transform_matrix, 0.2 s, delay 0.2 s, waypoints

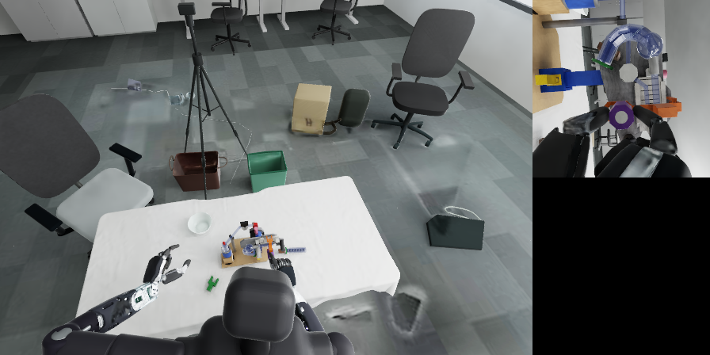R 361 -66 146, 92 38 4, -1 -7 100, 26, tips 17 17 127, 21 73 147, 6 38 86, -11 34 83, -29 33 81. L 346 270 245, 72 -58 -39, 69 54 48, 56, tips -35 -3 127, -37 81 145, -11 34 84, 6 36 82, 22 39 80. Camera -67 -34 1186, 63 -3 -78, -5 -100 0
right matrix: -0.385 -0.013 0.923 0.361 0.921 -0.066 0.383 -0.066 0.056 0.998 0.038 0.146; gripper: 0.026; thumb: 0.017 0.017 0.127; index: 0.021 0.073 0.147; middle: 0.006 0.038 0.086; ring: -0.011 0.034 0.083; little: -0.029 0.033 0.081
left matrix: 0.063 0.693 0.718 0.346 0.611 0.542 -0.577 0.270 -0.789 0.475 -0.389 0.245; gripper: 0.056; thumb: -0.035 -0.003 0.127; index: -0.037 0.081 0.145; middle: -0.011 0.034 0.084; ring: 0.006 0.036 0.082; little: 0.022 0.039 0.080

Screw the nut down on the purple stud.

right matrix: -0.381 0.022 0.924 0.363 0.861 -0.357 0.363 -0.066 0.338 0.934 0.117 0.146; gripper: 0.000; thumb: 0.017 0.016 0.127
left matrix: 0.063 0.691 0.720 0.346 0.611 0.543 -0.576 0.269 -0.789 0.476 -0.388 0.244; gripper: 0.059; index: -0.037 0.080 0.145
